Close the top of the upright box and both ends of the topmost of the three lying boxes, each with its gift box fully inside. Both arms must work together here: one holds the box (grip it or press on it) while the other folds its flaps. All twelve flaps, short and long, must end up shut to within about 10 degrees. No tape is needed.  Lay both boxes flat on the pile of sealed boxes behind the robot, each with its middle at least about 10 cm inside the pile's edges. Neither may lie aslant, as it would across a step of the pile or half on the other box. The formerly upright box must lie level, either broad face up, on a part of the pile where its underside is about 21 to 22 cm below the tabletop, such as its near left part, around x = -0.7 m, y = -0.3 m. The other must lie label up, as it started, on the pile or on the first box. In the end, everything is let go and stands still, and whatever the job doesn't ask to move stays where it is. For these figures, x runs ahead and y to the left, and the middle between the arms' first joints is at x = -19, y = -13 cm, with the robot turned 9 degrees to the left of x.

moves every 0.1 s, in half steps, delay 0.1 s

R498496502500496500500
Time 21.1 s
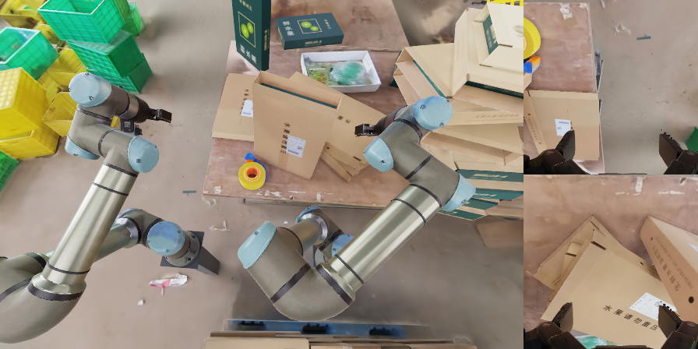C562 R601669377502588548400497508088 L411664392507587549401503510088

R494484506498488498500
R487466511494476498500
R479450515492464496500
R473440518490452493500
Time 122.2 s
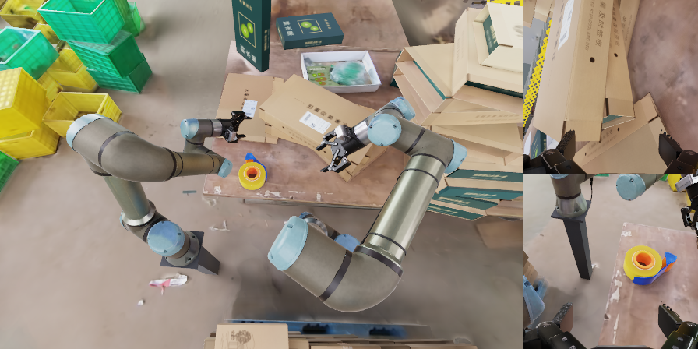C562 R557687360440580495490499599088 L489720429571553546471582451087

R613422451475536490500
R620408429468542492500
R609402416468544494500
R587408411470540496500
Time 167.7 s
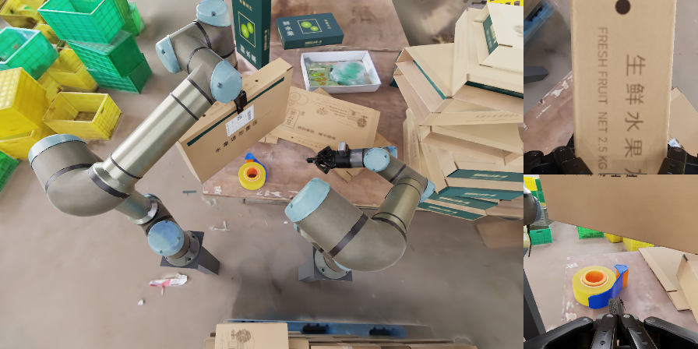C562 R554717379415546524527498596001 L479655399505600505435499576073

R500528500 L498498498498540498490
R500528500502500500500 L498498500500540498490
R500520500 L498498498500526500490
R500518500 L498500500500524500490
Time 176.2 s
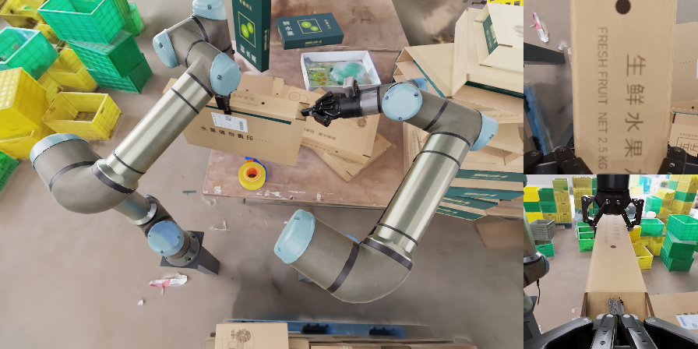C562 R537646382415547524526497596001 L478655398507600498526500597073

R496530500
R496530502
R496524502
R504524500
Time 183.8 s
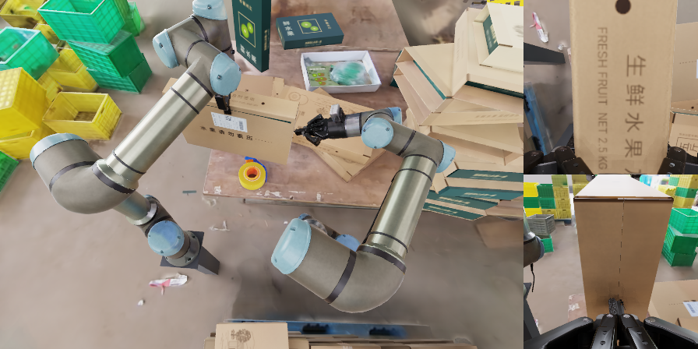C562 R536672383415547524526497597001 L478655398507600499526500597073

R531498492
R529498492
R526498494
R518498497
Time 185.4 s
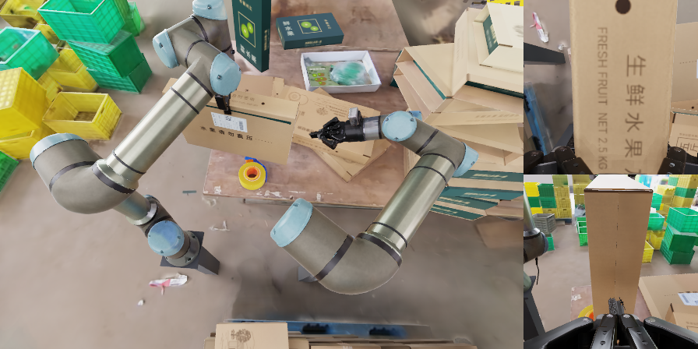C562 R549672380415547524526497596001 L478655398507600498526500597073

R506498496
R506498498
R506498498
R506498498
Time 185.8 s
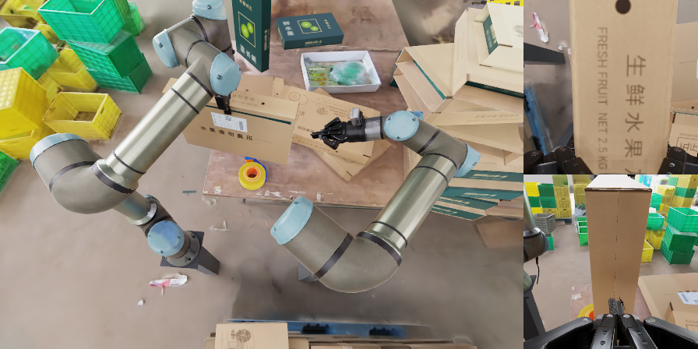C562 R551672379415547524526497596001 L478655398507600498526500597073

R506498498
R506500498
R506498498
R504498498
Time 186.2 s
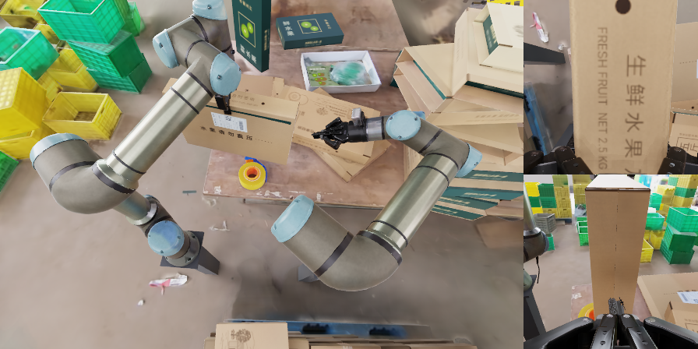C562 R552672379415547524526497596001 L478655398507600498526500597073

R504498498
R506500498
R506500498
R504498498
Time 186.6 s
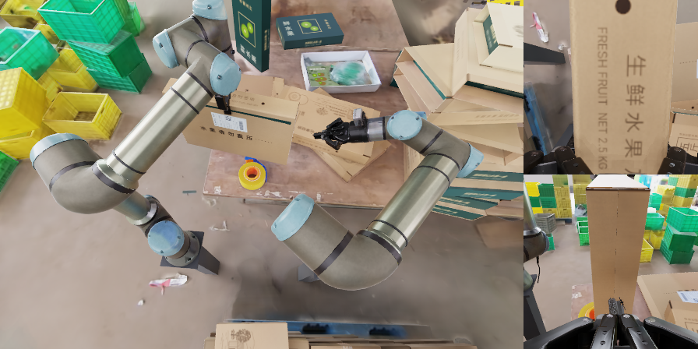C562 R552672379415547524526497596001 L478655398507600498526500597073

hold
hold
hold
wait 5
R508502504500500496540 L503502488500496500490
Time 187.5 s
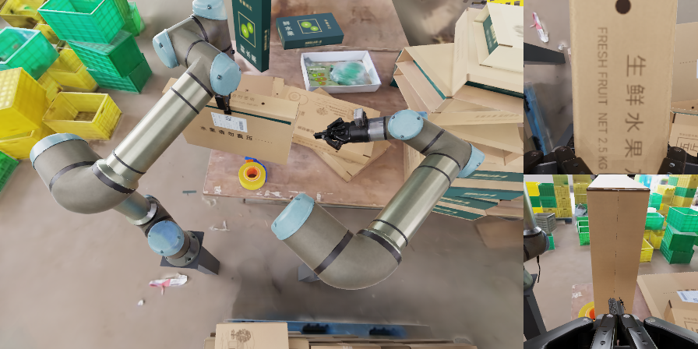C562 R553672378415547524526497597001 L478655398507600498526500597073

R518504507498500492540 L507502478500492500490
R524504507499500490540 L510502469500490500490
R522504507496500492540 L510502471500490500490
R522504507498500492540 L508502468500490500490
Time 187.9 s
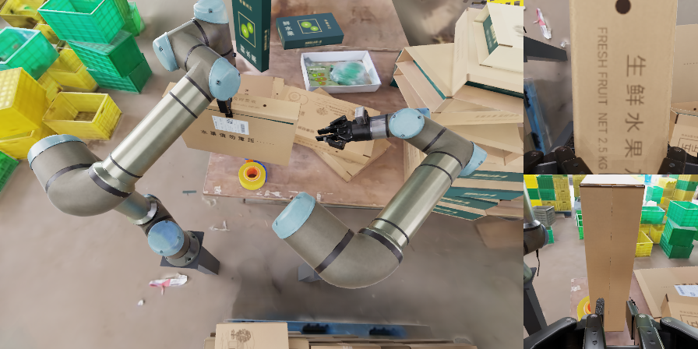C562 R556672379418552524526496597031 L479655394507600498522500598073

R523506509496500492540 L510502469500490500490
R524506507498500492539 L510502469500490500490
R520504507496500494527 L508502474500492500490
R522504507498500492515 L507502476502490500490
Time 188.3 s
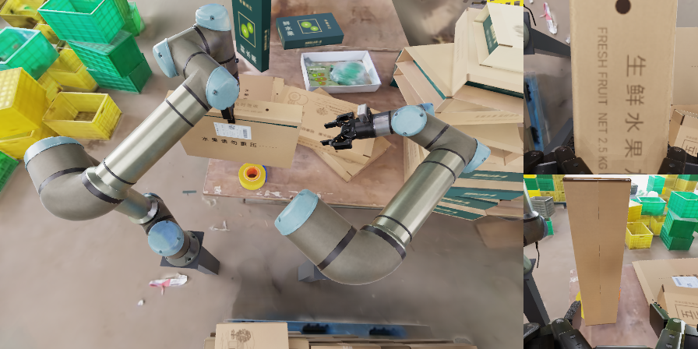C562 R560673381421556523526496597084 L481656387507600498515501599073

R525504510497500490500 L508500474502488500490
R527506510497500490500 L510502469500486500490
R527506510497500490500 L510502469500486500490
R527506510497500490500 L510504469500486500490
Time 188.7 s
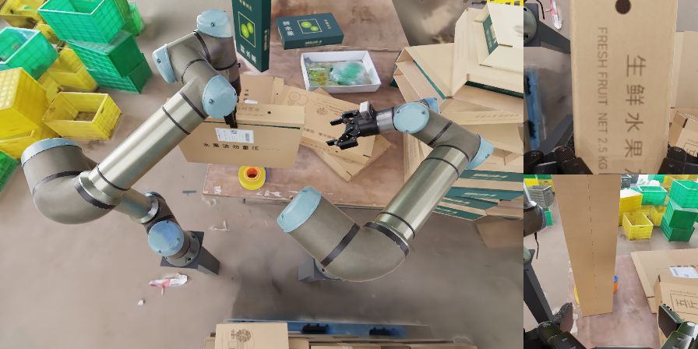C562 R564674382424561522525497597088 L482656383507600499508500600073

R527506510499500488500 L510502471500486500490
R529506510497500490500 L508502472500486500490
R529506510497500488500 L508502472500484500490
R531506512497500488500 L508502472502484500490
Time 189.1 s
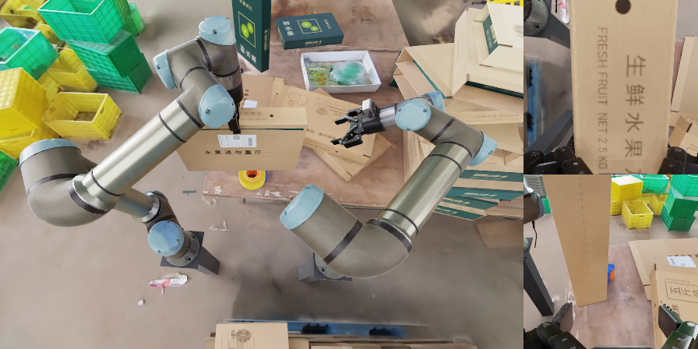C562 R570675384429567521525496597088 L484657378507600500498501600073

R529506510497500488500 L510502473502484498490
R531508510497500490500 L510502473502486500490
R525506510496500492500 L507502476500488500490
R525506510499500490500 L505502478500488500490
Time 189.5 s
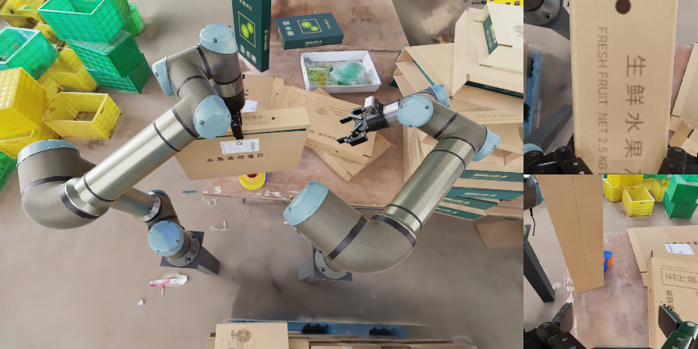C562 R575676386434572520525496597088 L485657373507600501489500599073

R527504510499500490500 L505502476500486500490
R531506510497500488500 L508502474500484500490
R531506512497500488500 L508502474500484500490
R529508512497500488500 L506504474500486500490
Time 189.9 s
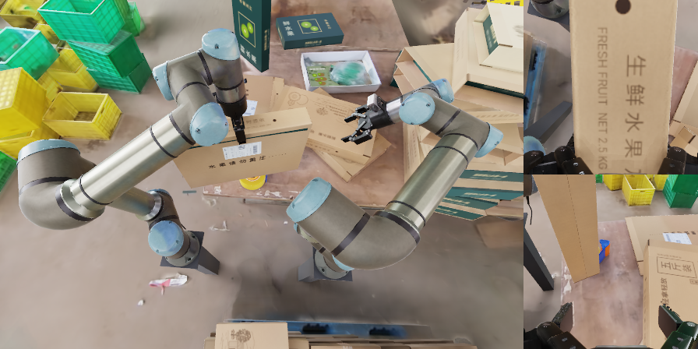C562 R581677387439577519524496597088 L487657368507600501480500598073

R523506509499500490500 L505502478500488500490
R514504505 L505502476500486500490
R504500502 L506502474500484500490
L506504468500482500490
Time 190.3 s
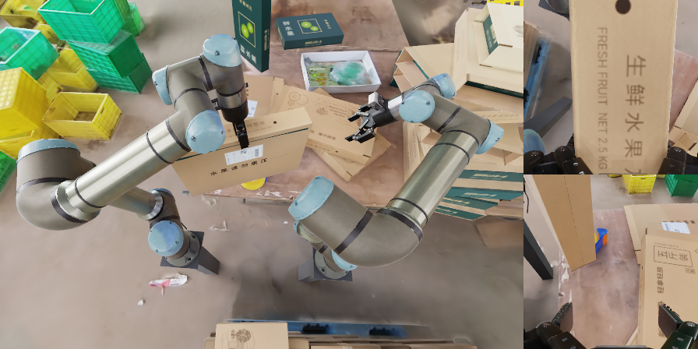C562 R584677389443581518524495597088 L488658364507600502471500596073

L506504470502482500490
L505504476502484500490
L505504476500484500490
L506504474500484500490
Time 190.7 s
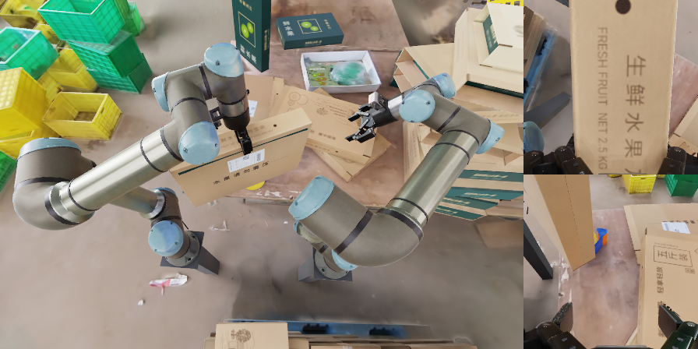C562 R584677389443581518524495597088 L489658358506600503461500592073

L506504468500480500490
L506504468500480500490
L503504478500486500490
L503504478500486500490
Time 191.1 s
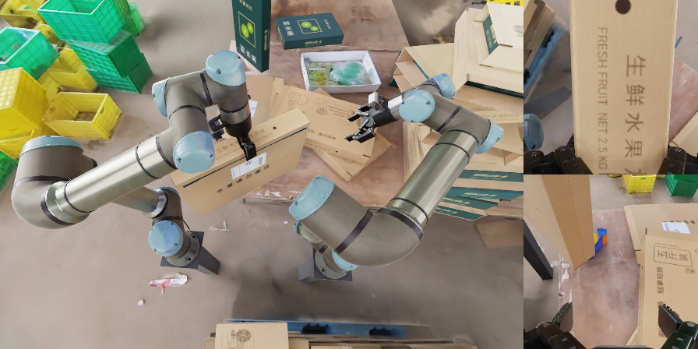C562 R584677389443581518524496597088 L490659353506600503450500587073

L501504476502484500490
L504504468500480500490
L504506468500480502490
L503504478500486502490
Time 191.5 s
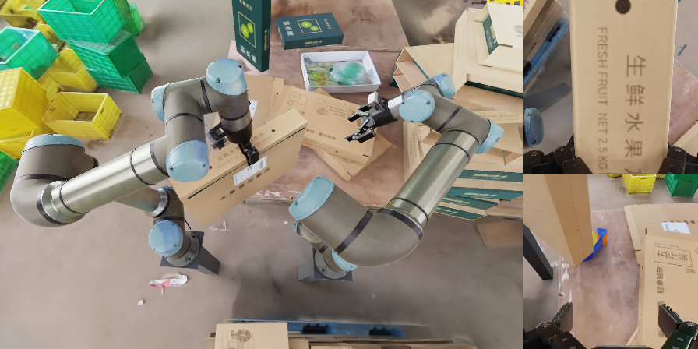C562 R584677389443581518524496597088 L490659348506600504441500581073

L501504478500486500490
L501504478502484500490
L504506468500480500490
L504506468500480500490
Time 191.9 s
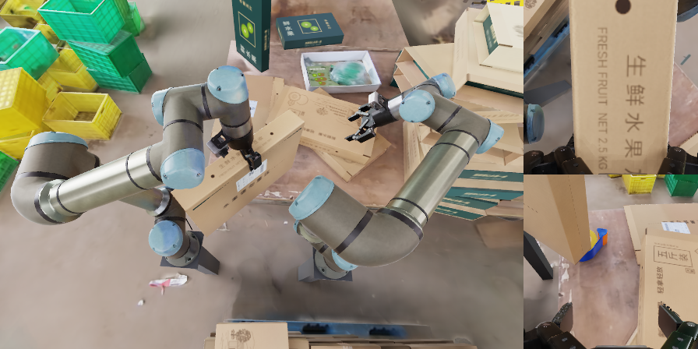C562 R584677389443581518524496597088 L491660344505600505433500574073

L501504478500486500490
L501504478500486500490
L501506476502484500490
L502506468500480500490
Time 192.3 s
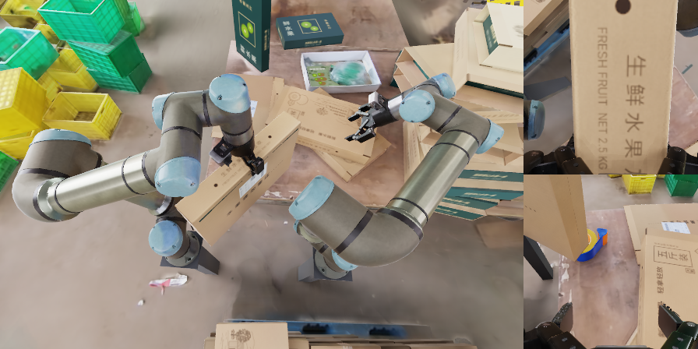C562 R584677389443580518524496597088 L491661339505600505426500567073

L502506468500480500490
L501504478500486500490
L501506476500488500490
L501506476502486502490
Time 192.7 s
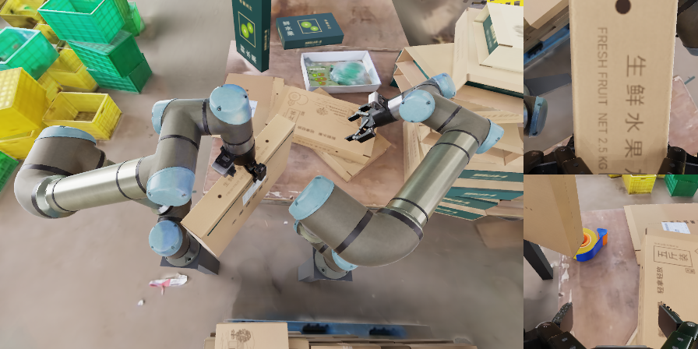C562 R584677389443580518524496597088 L492661334504600505419500558073

L502508468500482502490
L500506470502480500490
L499506476500484500490
L499506476500486500490
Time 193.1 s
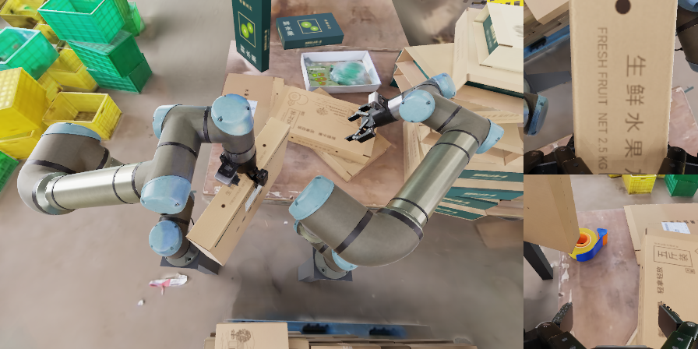C562 R584677389443580518524496597088 L492662328503600506413500549073

L500506474500486500490
L500508466500482500490
L500506468502482500490
L500508472500484500490
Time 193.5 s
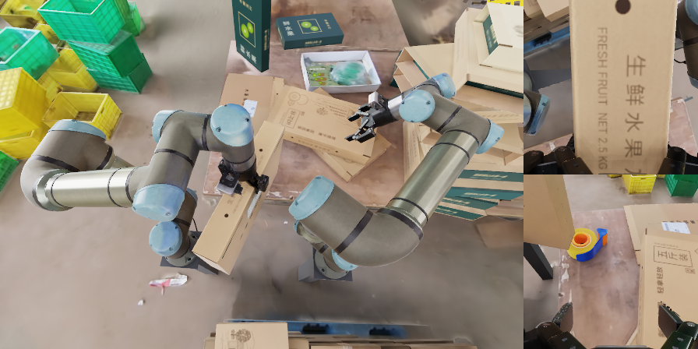C562 R584677389443580518524496597088 L492663323503600506408500540073

L500508472500486500490
L498508472500484500490
L500506468500484500490
L498508470502484502490
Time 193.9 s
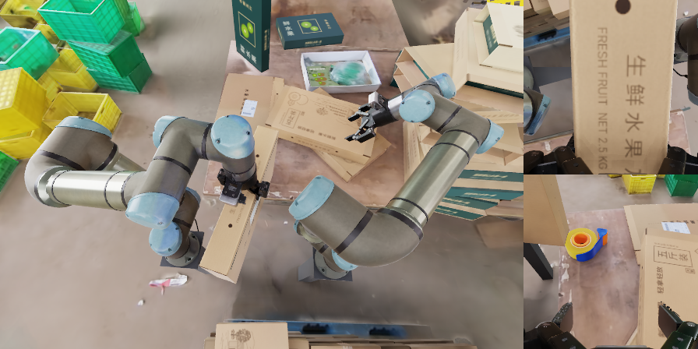C562 R584677389443580518524496597088 L492664317502600506405500530073

L500508470500486502490
L499506476500488500490
L499506476500490500490
L500506472502488500490
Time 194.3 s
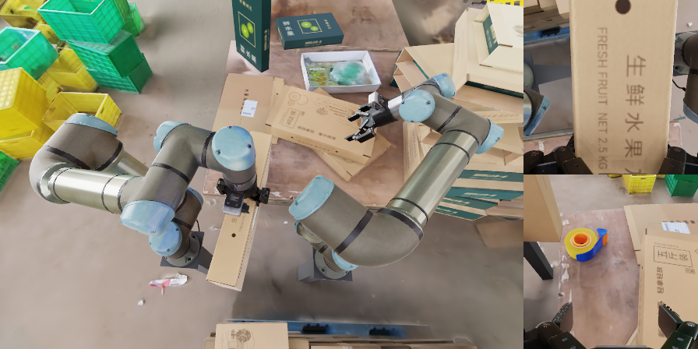C562 R584677389443580518524496597088 L491665312501600506402500522073

L498508470502488500490
L498508470500486500490
L498508470500488500490
L500508468500486500490
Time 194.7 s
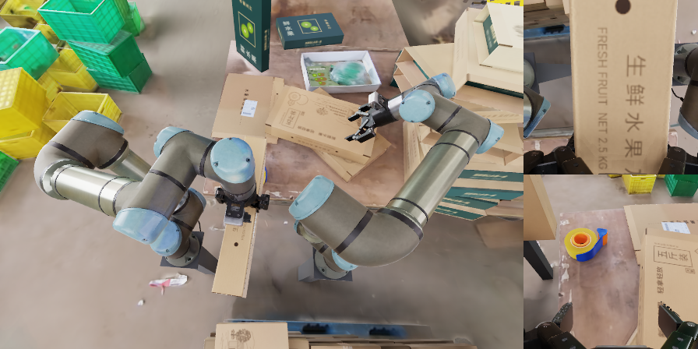C562 R584677389443580518524496597088 L491666307501600507401500514073

L500508474502490500490
L499508476500492500490
L500508474500494500490
L500508468
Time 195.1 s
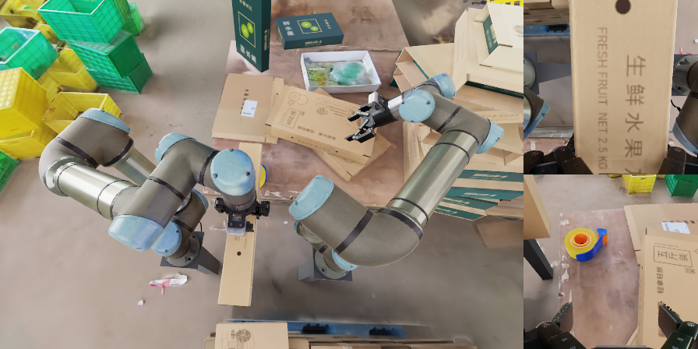C562 R584677389443580518524496597088 L491668302500600507400500508073

L500508466500494500490
L500508468
L498510468500494500490
L500510468502494500490
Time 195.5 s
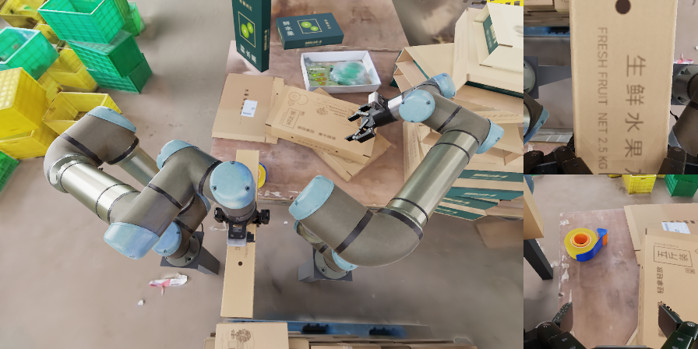C562 R584677389443580518524496597088 L490669296500600507400500504073

L500508470502494500490
L502508470
L502510470
L502512468
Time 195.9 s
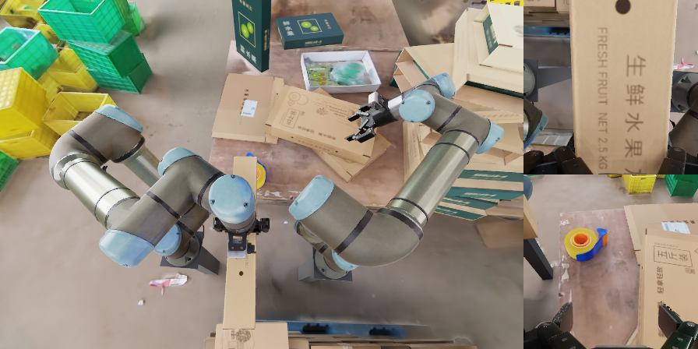C562 R584677389443580518524496597088 L490670290500600507400500502073

L502510468
L502512468
L502512468
L502512468
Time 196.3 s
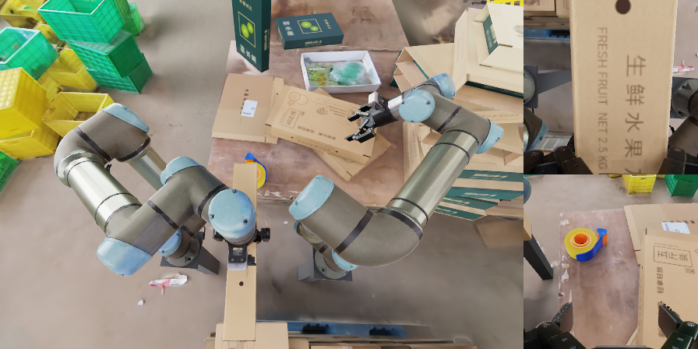C562 R584677389443580518524496597088 L490672284500600507400500502073

L502510470
L504510468
L504512470
L504512468
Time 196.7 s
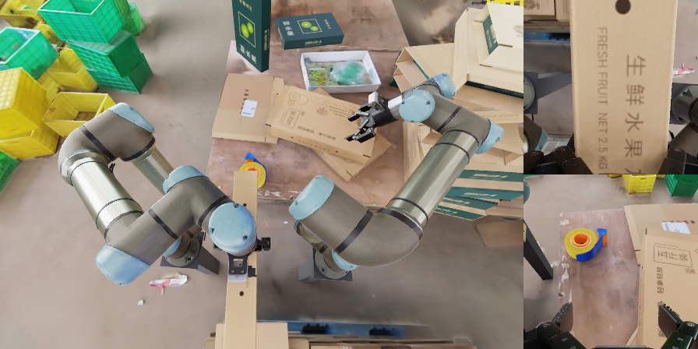C562 R584677389443580518524496597088 L491673279500600507400500502073

L502514468
L504512468
L504514468
L504512468
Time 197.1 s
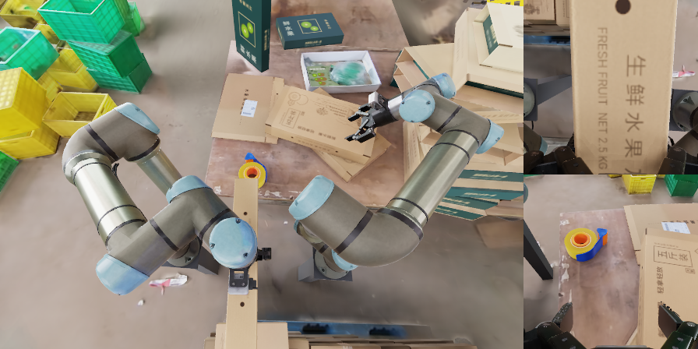C562 R584677389443580518524496597088 L491675273500600507400500502073

L502512470
L504512470
L506514470
L506516468
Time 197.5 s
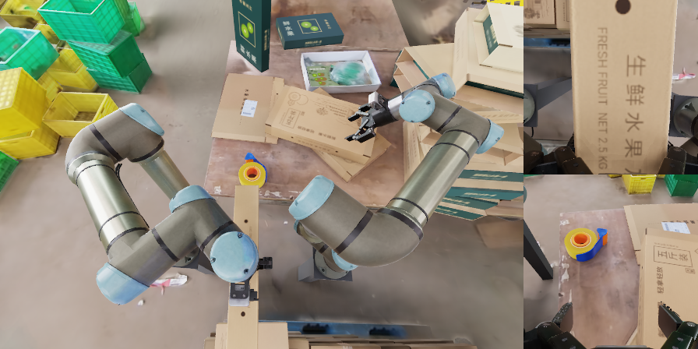C562 R584677389443580518524496597088 L492677268500600507400500502073

L504516470
L504514470
L506514468
L506514468
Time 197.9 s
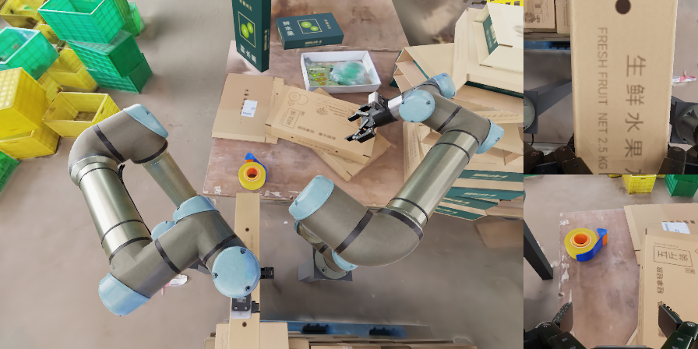C562 R584677389443580518524496597088 L493680262500600507400500502073

L506514470
L506514472
L506516470
L506516470
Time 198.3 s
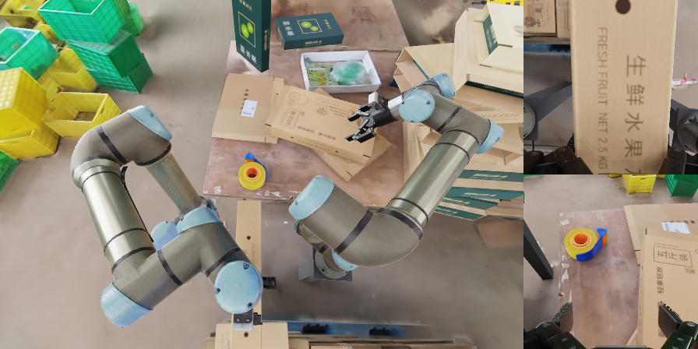C562 R584677389443580518524496597088 L494682257500600507400500502073

L506516470
L508516470
L508516470
L506516470
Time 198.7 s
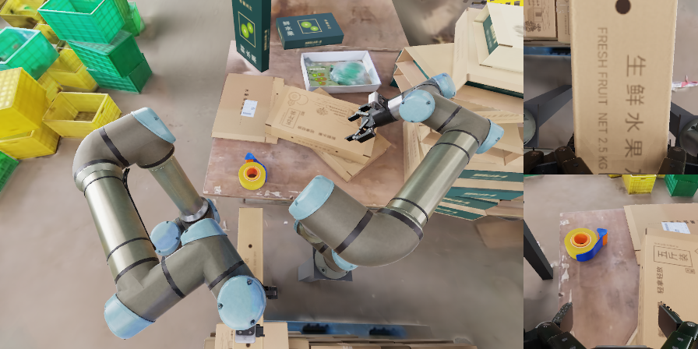C562 R584677389443580518524496597088 L495684252500600507400500502073

L506516472
L506516470
L508516470
L508516470
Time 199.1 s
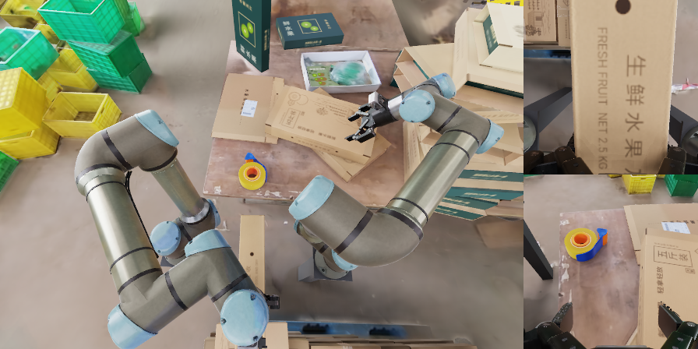C562 R584677389443580518524496597088 L496687246500600507400500502073

L508516470
L508514470
L508514470
L510514471
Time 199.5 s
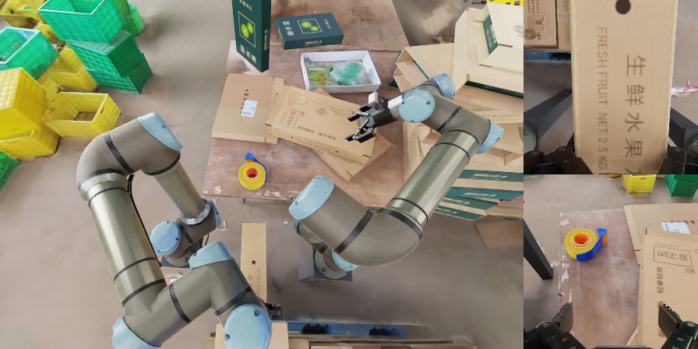C562 R584677389443580518524496597088 L497690241500600508400500502073

L508514470
L508514470
L508514470
L510514471
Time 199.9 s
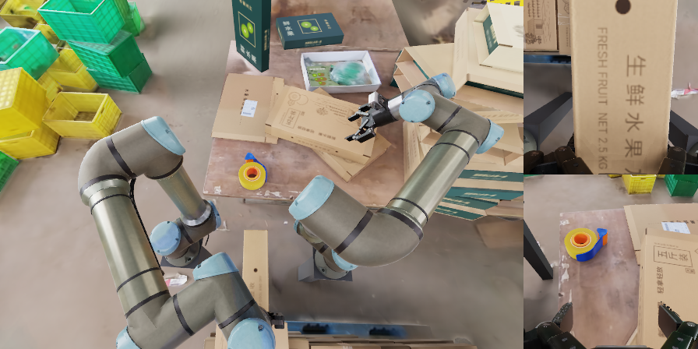C562 R584677389443580518524496597088 L499692236500600508400500502073

L508514468
L508514470498500498490
L508514468
L510516471
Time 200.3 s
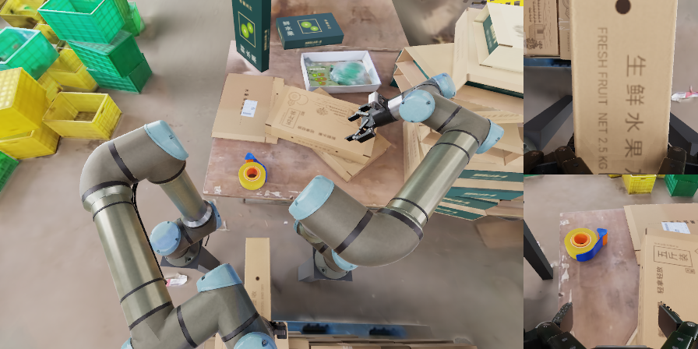C562 R584677389443580518524496597088 L500695231500600507400500502073

L508516472
L510514473500500496490
L508512470
L510514471500500494490
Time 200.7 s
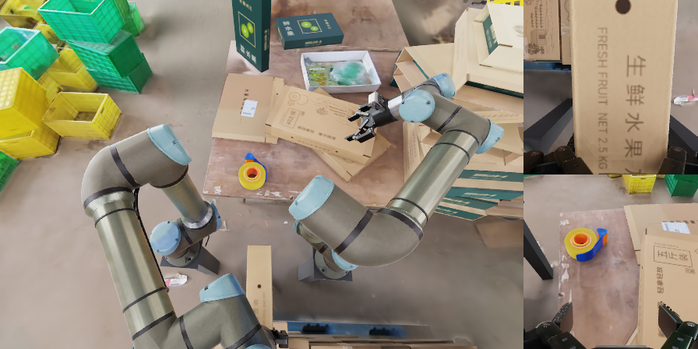C562 R584677389443580518524496597088 L501697226502600507400501502073

L508516470
L510514471500500494490
L508516472
L510514471
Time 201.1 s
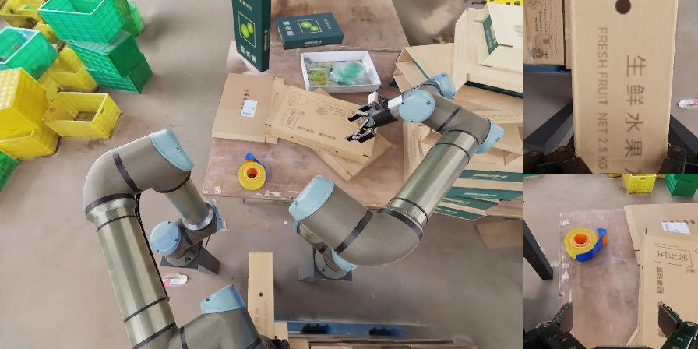C562 R584677389443581518524496597088 L503700221504600507400504502073

L510516473500500496490
L510514471
L510514471500500494490
L508518472502500496490
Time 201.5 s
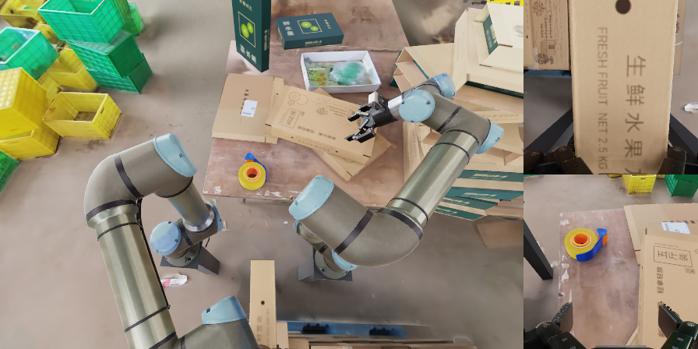C562 R584677389443581518524496597088 L504703216506600507400506501073

L510514469500500494490
L510514471500500494490
L510512469498500494490
L510512471500500494490
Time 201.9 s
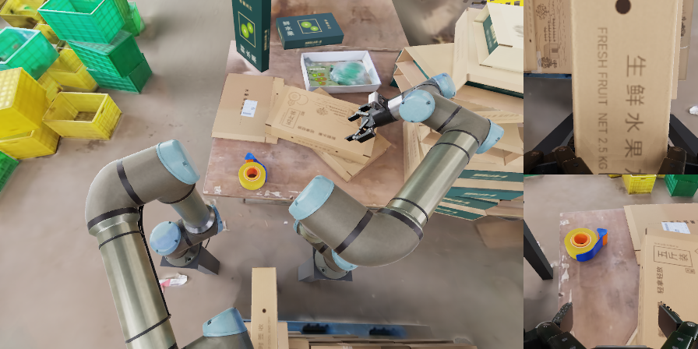C562 R584677389443581518524496597088 L506705211509599507400509502073

L510512471
L510514473500500494490
L510514471500500494490
L510514471500500492490
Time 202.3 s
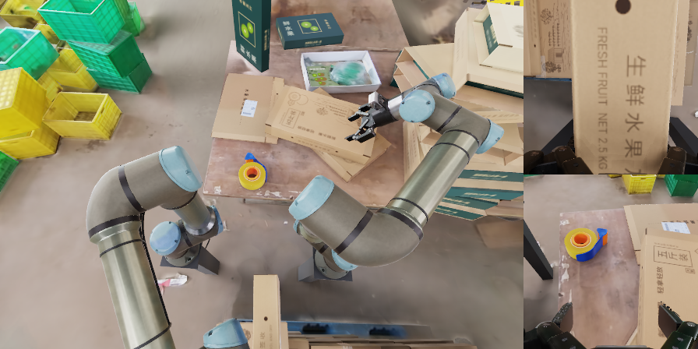C562 R584677389443581518524496597088 L507708205512599507401512501073

L510516473
L510514471498500494490
L510514471
L510514469498500494490
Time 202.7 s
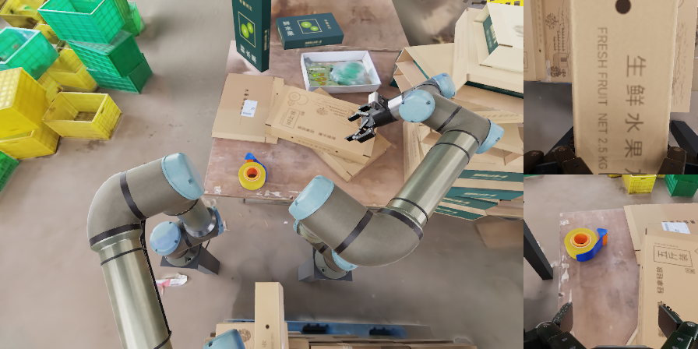C562 R584677389443581518524496597088 L508710200515599507401515501073

L510516473500500494490
L510514471500500492490
L510514473500500494490
L510514471500500494490
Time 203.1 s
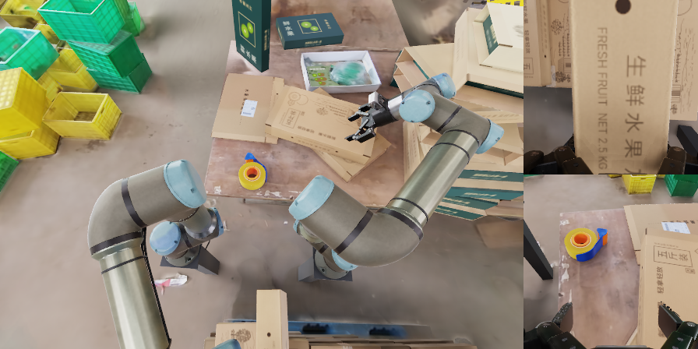C562 R584677389443581518524496597088 L510713195519598507402519501073

L510512469500500494490
L510514469500500494490
L510512469500500494490
L510514471500500494490
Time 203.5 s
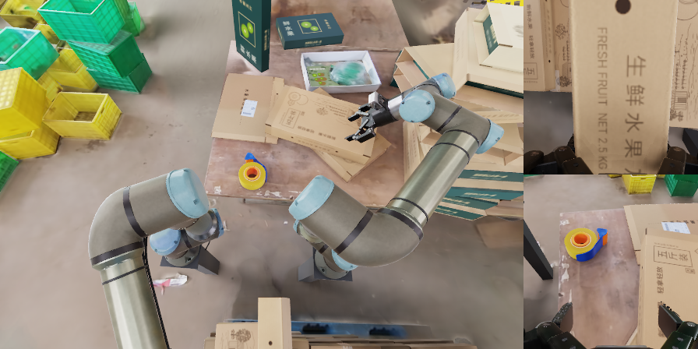C562 R584677389443581518524496597088 L511716190522597507402522502073

L510512471500500494490
L510512473498500494490
L510512471498500494490
L510514471
